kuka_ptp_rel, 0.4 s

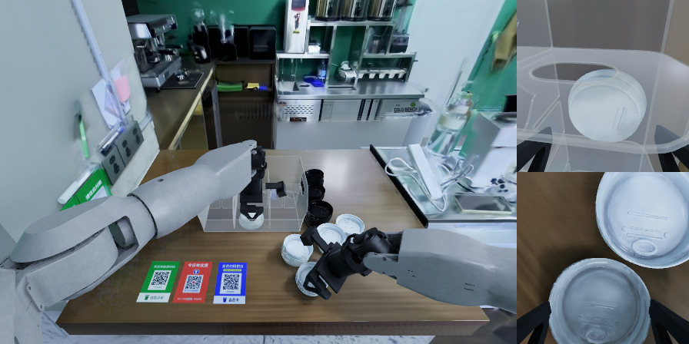R joints -70 -54 94 112 -84 -45 -13, 534 -87 41, 30 40 -87, 77 -64 -3, 80. L joints 73 23 -82 -60 -11 38 75, 759 79 63, 13 1 -99, -99 0 -13, 85. Torso joints -91. Base. Camera 155 60 635, 81 0 -58, 0 -100 0

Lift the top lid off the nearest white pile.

R: PTP_REL {A1 0.00, A2 -0.06, A3 -0.18, A4 -0.01, A5 -0.59, A6 -0.70, A7 0.00}
R: GRIP(75.5)
L: PTP_REL {A1 -0.01, A2 -0.01, A3 0.00, A4 0.00, A5 0.00, A6 0.00, A7 0.29}
L: GRIP(84.1)
